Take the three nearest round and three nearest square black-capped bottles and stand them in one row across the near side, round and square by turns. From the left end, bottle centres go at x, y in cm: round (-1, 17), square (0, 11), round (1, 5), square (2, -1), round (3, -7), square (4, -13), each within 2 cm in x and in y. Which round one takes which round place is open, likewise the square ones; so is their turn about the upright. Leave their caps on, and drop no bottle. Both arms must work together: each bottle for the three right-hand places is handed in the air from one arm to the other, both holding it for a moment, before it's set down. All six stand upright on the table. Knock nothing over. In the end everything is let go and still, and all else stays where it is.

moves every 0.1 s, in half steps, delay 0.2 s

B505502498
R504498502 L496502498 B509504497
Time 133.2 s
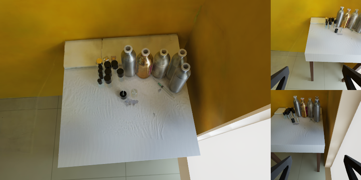C569 R568645197489536593599502511089e580633039 L448645183490537592599499511089e471632026 E500549

R504498502 L496502498 B514505497
L496502498 B517507497
B518508496
B518508496
B518508496
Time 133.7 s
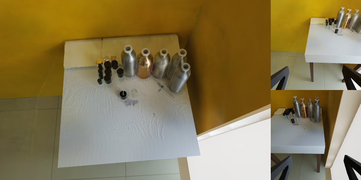C569 R567645200490536593599502510089e579633041 L448645186490537593599499511089e470632028 E500549

B518508496
B518508496
B518508496
B518508496
B518508496
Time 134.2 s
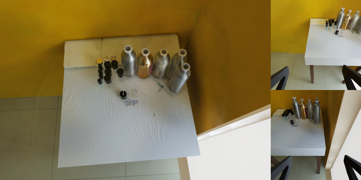C569 R566645205491536593600502509089e575633047 L446645193491537593600499510089e466632035 E500549

B518508496
B518508496
B518508497
B518508497
B518508496
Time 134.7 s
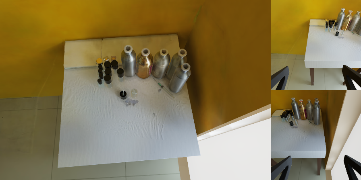C569 R564645210492536593600502508089e572633052 L444645199492537593600499509089e463632041 E500549

B518507496
B518507496
B518508496
B518508496
B518508496
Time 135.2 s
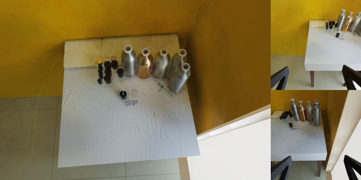C569 R563645215493536593600502507089e569633056 L442645205493537593600499508089e460632047 E500549

B518508496
B518508496
B518508496
B518508496
B518508496
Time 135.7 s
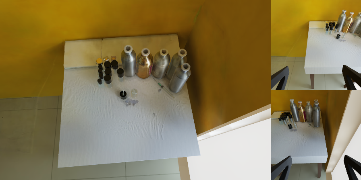C569 R561645219494536593600502506089e566633061 L441645211494537593600499507089e457632052 E500549

B517508496
B517508497
B517508497
B518508496
B518508496
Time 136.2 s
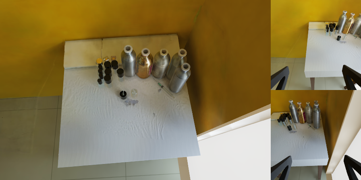C569 R560645225495536593600502505089e563633066 L439645217495537593600499506089e453632059 E500549

B518508496
B518508496
B518508496
B518508496
B518508496
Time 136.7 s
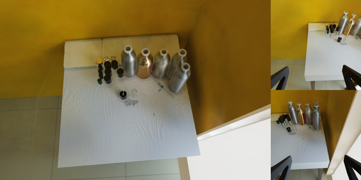C569 R558645230496536593600502504089e560633071 L438645224496537593600499504089e450632065 E500549

B518508496
B518508497
B518508496
B518507496
B518507496
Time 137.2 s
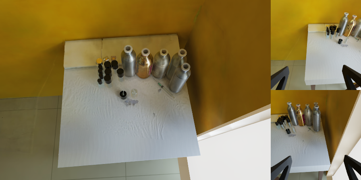C569 R557645234497536593600502503089e557633076 L437645229497537593600499504089e447632071 E500549

B518508496
B518508496
B518508496
B518508496
B518508496
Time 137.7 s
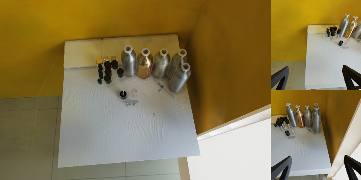C569 R556645240498536593600502502089e554633081 L435645236498537593600499502089e444632077 E500549

B518508497
B518508497
B518508496
B518508496
B518508496
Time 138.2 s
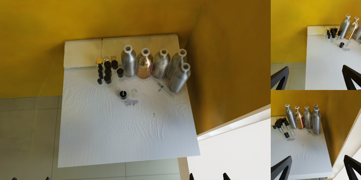C569 R554645245499536593600502501089e551633086 L434645243499537593600499501089e441632084 E500549

B518508496
B518508496
B518508496
B517508496
B517508496
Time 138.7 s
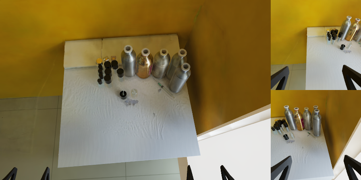C569 R553645250500536593600502500089e548633091 L433645249500537593600499500089e439632090 E500549

B517508496
B518508496
B518508496
B518508496
B518508497
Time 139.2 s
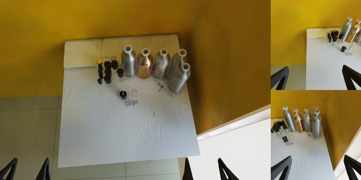C569 R552645255501536593600502499089e545633096 L432645255501537593600499499089e436632096 E500549

B518508497
B518508496
B518508496
B518508496
B518508496
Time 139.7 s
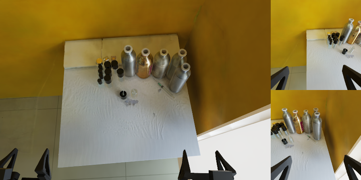C569 R551645260502536593600502498089e543633101 L431645261502537593600499498089e433632102 E500549

B518508496
B518508496
B518508497
B518508496
B518508496
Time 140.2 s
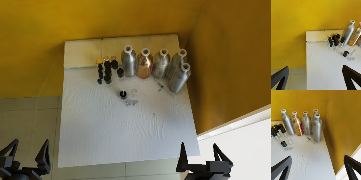C569 R550645264503536593600502497089e540633106 L430645267503537593600499497089e431632108 E500549

B518508496
B518508496
B518508496
B518508496
B517508496
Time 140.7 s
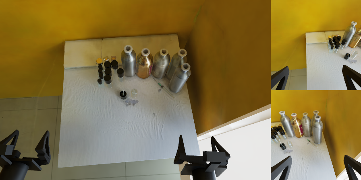C569 R549645270504536593600502495089e537633112 L429645274504537593600499496089e428632115 E500549

B517508497
B517508497
B518508496
B518508496
B518508496
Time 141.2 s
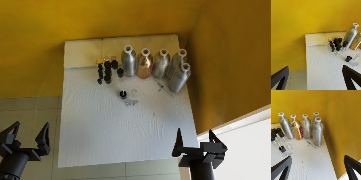C569 R548645275505536593600502494089e535633117 L428645280505537593600499495089e425632121 E500549

B513506497
B509504499
B505502500
hold
hold
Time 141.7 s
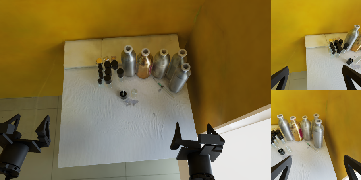C569 R548645279505536593600502494089e533633121 L427645285505537593600499494089e424632126 E500549

hold
hold
L511520517496510502460
L520540535494518504460
L528562558490528507460
L534568570488534505480
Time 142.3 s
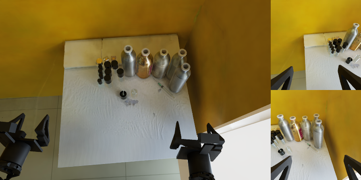C569 R548645279505536593600502494089e533633121 L429649287510539591599500489054e420634131 E500549

L535572576488536505495
L531570578490534507500
L531572576488534507500
L530568574488534507500
L511536551496520506500
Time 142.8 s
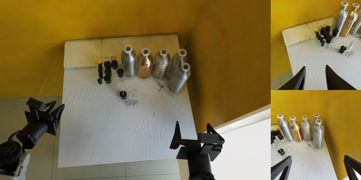C569 R548645279505536593600502494089e533633121 L440670303536550579591500458033e406638152 E500549

L511534553498518506500
L512528533496514504500
L521550541492520506500
L514522537498516504500
L511540549496512506500
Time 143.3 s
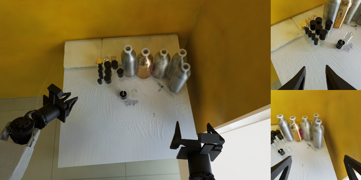C569 R548645279505536593600502494089e533633121 L447680313549555568582499442033e400639171 E500549

L530546558498514504500
L537558554496512504500
L531538552
L529522542
L526524531
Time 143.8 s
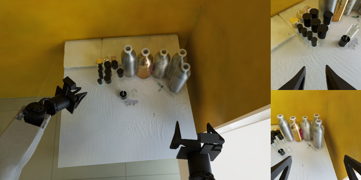C569 R548645279505536593600502494089e533633121 L451693325552559561576501435033e401638186 E500549

L523518523
L519516519
L515512513
L513508511
L511504511
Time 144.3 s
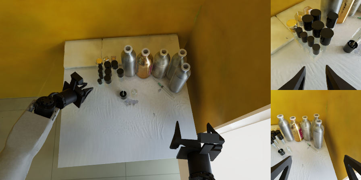C569 R548645279505536593600502494089e533633121 L455698330552560561576501435033e406638193 E500549

L511504509
L508502506
L506498504
L504498502
L504498502
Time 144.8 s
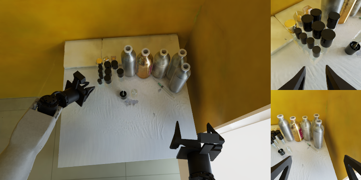C569 R548645279505536593600502494089e533633121 L456699331552559561576501435033e408638195 E500549

L504498502
hold
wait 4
L509508512
L519516523
L517510519
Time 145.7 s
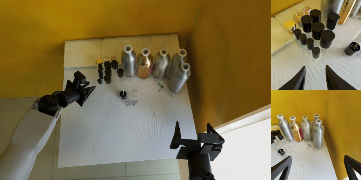C569 R548645279505536593600502494089e533633121 L457700332552559562576501435033e409638196 E500549

L519506517
L513508517
L511516515
L511506511
L509504510
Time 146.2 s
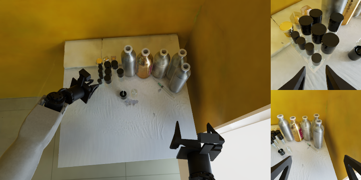C569 R548645279505536593600502494089e533633121 L461704336552559561576501435033e412637201 E500549

L507506510
L507510510
L511508509
L511506511
L508506508
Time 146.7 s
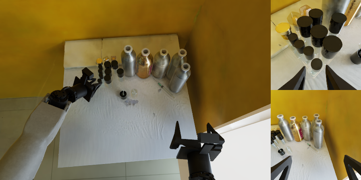C569 R548645279505536593600502494089e533633121 L463705338552559562576501435033e415637204 E500549

L504504504
hold
hold
hold
hold
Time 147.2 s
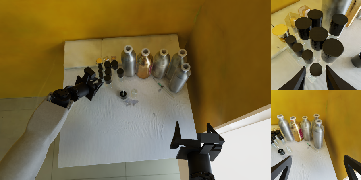C569 R548645279505536593600502494089e533633121 L464706339552559562576501435033e416636206 E500549

L498500500500500500479
L498500500500500500479
L498500500500500500490
L498500500500500500494
L500500500500500500494
L500500500500500500494
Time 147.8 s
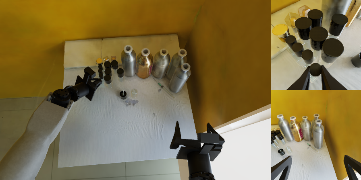C569 R548645279505536593600502494089e533633121 L464706339552559562576501435019e415637204 E500549

L494500500500500500504
L490500501
L481488489
L473476478
L471466450500496500500
L475482455
L486482435500492498500
L503486422500486498500
L516478429502488498500
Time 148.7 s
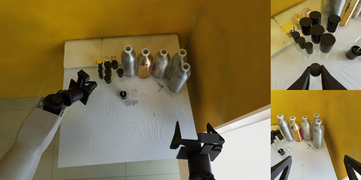C569 R548645279505536593600502494089e533633121 L458701331550560563578502437019e411639193 E500549

L531496412498486498500
L526498428498488498500
L533486418500486496500
L529490408498482498500
L520486435500486498500
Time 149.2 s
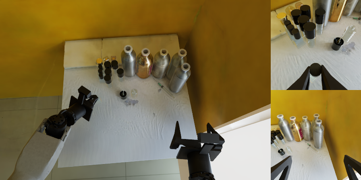C569 R548645279505536593600502494089e533633121 L463697313542559569585502447019e413641173 E500549

L520510441498490496500
L513518447498486500500
L508522459502488500500
L516530467500492496500
L505534482
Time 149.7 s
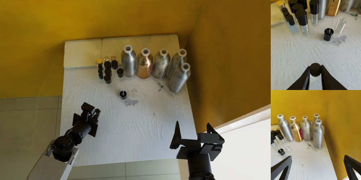C569 R548645279505536593600502494089e533633121 L466698300533558574591502458019e419642159 E500549

L504526492
L502516500502498500500
L500514502
L500512502
L500508502
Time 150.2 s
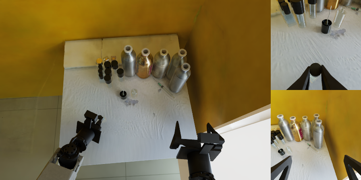C569 R548645279505536593600502494089e533633121 L467706296532559574592501460019e422641156 E500549

L500504502
hold
hold
hold
hold
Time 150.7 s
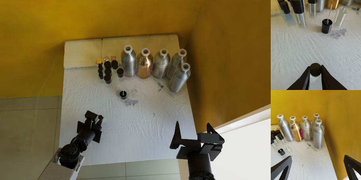C569 R548645279505536593600502494089e533633121 L468706297532558575592501460019e423641156 E500549

hold
L500502500498498500524
L500502500498498500524
L502500500500500500516
L500496502
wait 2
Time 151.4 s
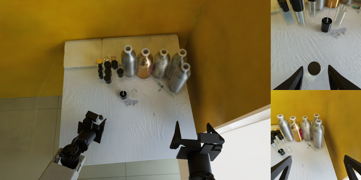C569 R548645279505536593600502494089e533633121 L468707297532559574592501460042e424641156 E500549

hold
L498472504
L501444510500498500500
L503422548502490500500
L501424580502484500500
L508436604502482498500
L517444611504484498500
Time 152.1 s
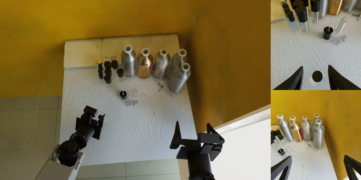C569 R548645279505536593600502494089e533633121 L467697303526560575594502466042e426642160 E500549

L516474593502488498500
L513494575500492498500e514500573
L509510554e497498558
L508520540
L502520530
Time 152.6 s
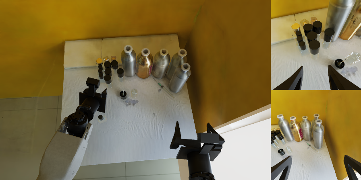C569 R548645279505536593600502494089e533633121 L470689325520558579597501476042e435642176 E500549

L503518522
L505512518
L505510516e485498523
L505506514e481498519
L505504512
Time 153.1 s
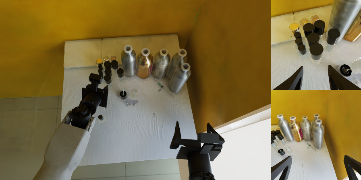C569 R548645279505536593600502494089e533633121 L471694330519559578597501476042e434642183 E500549

L492504506
L492502502
L496500500
L496500500
L496500500
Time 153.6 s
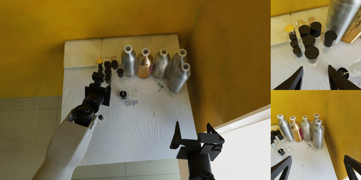C569 R548645279505536593600502494089e533633121 L472695331520559578597501475042e433641186 E500549

hold
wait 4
L499510514
L496520526
L497514522
L501508522
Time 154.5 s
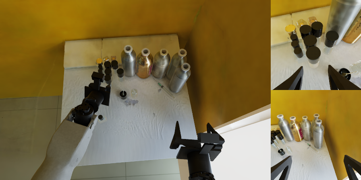C569 R548645279505536593600502494089e533633121 L471697333519559578597501475042e433641187 E500549

L509510521
L509516519
L509506512e489496521
L509504512e487498519
L509506512
